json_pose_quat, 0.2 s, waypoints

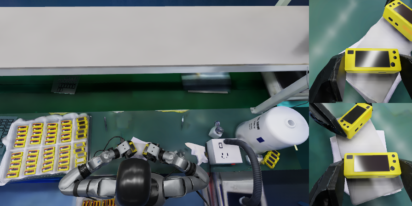R 177 -19 87, 33 75 -58, 91 -41 -1, 60. L 193 62 83, 38 -71 -59, -88 -48 0, 60. Camera 50 -46 1017, 41 -2 -91, -1 -100 2
{"right": {"position": [0.177, -0.019, 0.087], "rotation": [0.255, -0.748, -0.478, -0.384], "gripper": 0.060}, "left": {"position": [0.193, 0.062, 0.083], "rotation": [0.233, 0.766, -0.455, 0.389], "gripper": 0.060}}

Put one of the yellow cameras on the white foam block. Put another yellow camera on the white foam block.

{"right": {"position": [0.177, -0.019, 0.081], "rotation": [0.252, -0.749, -0.477, -0.385], "gripper": 0.048}, "left": {"position": [0.192, 0.060, 0.077], "rotation": [0.239, 0.765, -0.457, 0.387], "gripper": 0.048}}
